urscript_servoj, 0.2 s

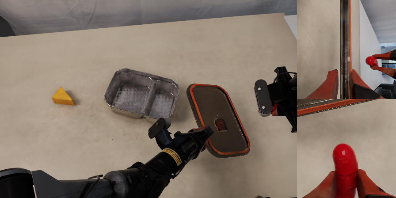R joints -19 86 -53 1 54 -109, 255 -401 134, 15 -6 -99, 99 -7 16, 25. L joints -74 116 -61 -34 -32 -56, 214 -196 125, 54 -76 -36, 2 -42 91, 14. Camera -14 -24 717, 50 -6 -86, -13 -99 0
servoj([-0.3235, 1.4944, -0.9195, 0.0097, 0.9367, -1.9099]) # right
rq_move(191) # right
servoj([-1.2897, 2.0246, -1.0708, -0.5909, -0.5597, -0.9711]) # left
rq_move(220) # left

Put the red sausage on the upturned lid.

servoj([-0.3485, 1.5052, -0.9335, -0.0016, 0.9564, -1.8972]) # right
rq_move(255) # right
servoj([-1.3096, 2.0717, -1.0833, -0.5476, -0.5802, -1.0437]) # left
rq_move(255) # left
